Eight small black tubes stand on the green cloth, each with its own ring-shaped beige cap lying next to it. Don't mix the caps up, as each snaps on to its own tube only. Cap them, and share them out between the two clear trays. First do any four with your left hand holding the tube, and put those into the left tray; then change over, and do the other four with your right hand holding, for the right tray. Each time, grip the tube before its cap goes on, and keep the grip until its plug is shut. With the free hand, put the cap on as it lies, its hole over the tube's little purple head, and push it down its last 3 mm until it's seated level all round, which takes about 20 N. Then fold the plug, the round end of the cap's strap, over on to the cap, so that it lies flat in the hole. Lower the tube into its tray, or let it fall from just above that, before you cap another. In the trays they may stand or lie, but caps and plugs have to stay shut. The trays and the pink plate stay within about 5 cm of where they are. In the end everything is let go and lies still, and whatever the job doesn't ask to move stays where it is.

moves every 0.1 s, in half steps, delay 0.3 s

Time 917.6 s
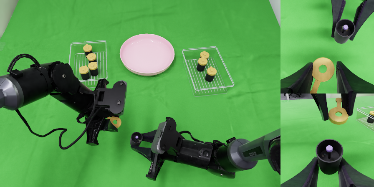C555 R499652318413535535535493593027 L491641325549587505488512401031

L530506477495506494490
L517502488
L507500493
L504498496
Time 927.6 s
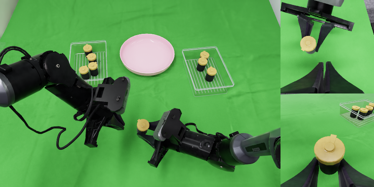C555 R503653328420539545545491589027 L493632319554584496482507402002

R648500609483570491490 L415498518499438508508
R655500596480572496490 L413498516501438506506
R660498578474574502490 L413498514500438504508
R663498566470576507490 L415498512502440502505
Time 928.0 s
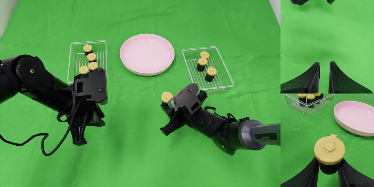C555 R525653352449548571576487564027 L479630322548587513516506401015

R632500560467564511490 L415498510504440500508
R602502559465550513490 L416496508506440499506
R556518563469530511490 L416496506506440497508
R526540562470516505490 L418496503508440495506
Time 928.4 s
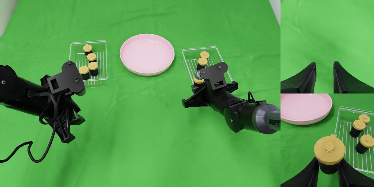C555 R551652366481558579595493529027 L466628324540587528548507412025

R508566547478506502490 L418496499509440491508
R503580534484502499490 L419494497509440491506
R502570518490502499490 L421494495511442489508
R503556510494502501490 L425494495513444489506
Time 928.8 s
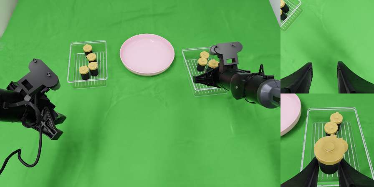C555 R560652378490568573599500513027 L453626324530585543574508433035

R505534506 L433496494513450489506
R505518506 L443496493513456489500
R505510506500502500515 L457498496509468491500
R505508506500502500515 L470502497508478495500
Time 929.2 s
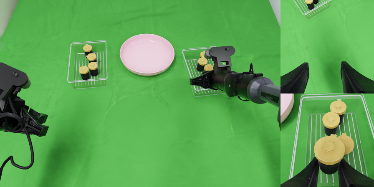C555 R560662381491572568599501512027 L441624323519581556592505461045

R504508504500502500510 L482504500506488497500
R502510500 L490504501504494500500
R502506500 L492504503
R500504500 L494504503
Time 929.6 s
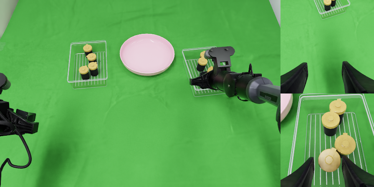C555 R560663382491572569599501512040 L435623322513577562597502478047

L496506502
L496504502
L496504502
hold
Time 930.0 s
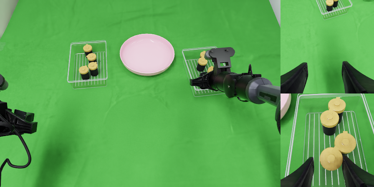C555 R561664382491572569599501512040 L434623322512577563598502479047

hold
hold
hold
hold
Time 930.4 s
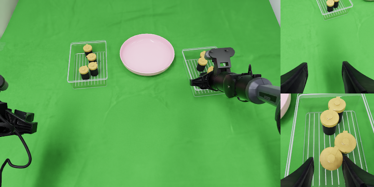C555 R561664382491572569599501512040 L434623322512576564598502480047

R499492494
R501484490
R502466474502500500500
R502450458
R502442438508500501507
R503440423514500503507
R499438404516500503506
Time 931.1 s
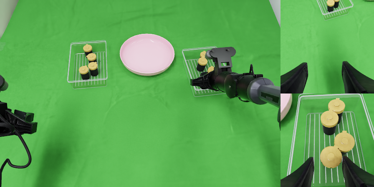C555 R561662381491572569599501512040 L434623322511576564598502480047

R498432394514500503500
R494432390510498501500
R490436390506498501500
R488454413
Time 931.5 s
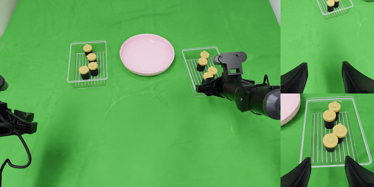C555 R562651367491567574599501511049 L434623322511576564598502480047

R490472433500496502500
R492490459
R491500473494498503500
R492506483
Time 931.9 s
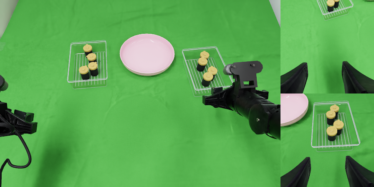C555 R562640352490563577599501511049 L434623322511576564598502480047

R495506484
R495504486
R495504486
R495506488
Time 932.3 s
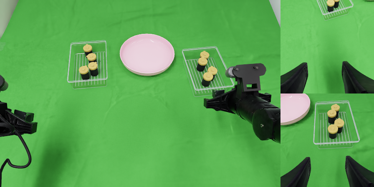C555 R562639350489563577599502512049 L434623322511576564598502480047

R495504492
R498502496
hold
hold
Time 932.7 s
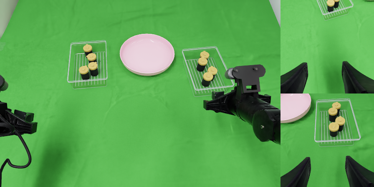C555 R561640348489564576599502512049 L434623322511576564598502480047

hold
hold
hold
hold
